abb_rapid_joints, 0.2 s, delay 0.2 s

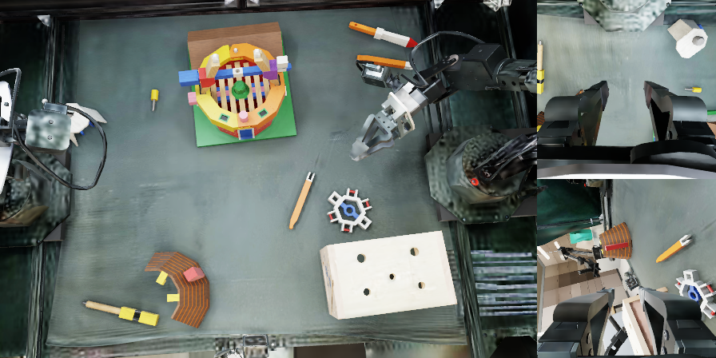R joints -56 -12 66 80 74 -44, 22 -199 151, -52 79 -33, 6 -35 -93, 27. L joints -1 -38 25 0 103 -2, 4 326 273, 1 0 -100, 100 1 1, 37. Camera -191 -26 901, 23 -2 -97, -5 -100 0
T_ROB_R: MoveAbsJ [-55.9,-12.1,65.7,80.0,74.2,-43.8], vmax, fine, tool0;
T_ROB_R: g_MoveTo 26.8;
T_ROB_L: MoveAbsJ [-0.6,-38.2,25.4,0.3,102.7,-1.6], vmax, fine, tool0;
T_ROB_L: g_MoveTo 36.7;

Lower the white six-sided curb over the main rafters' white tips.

T_ROB_R: MoveAbsJ [-55.1,-10.9,65.4,74.5,75.6,-60.7], vmax, fine, tool0;
T_ROB_R: g_MoveTo 31.6;
T_ROB_L: g_MoveTo 37.9;
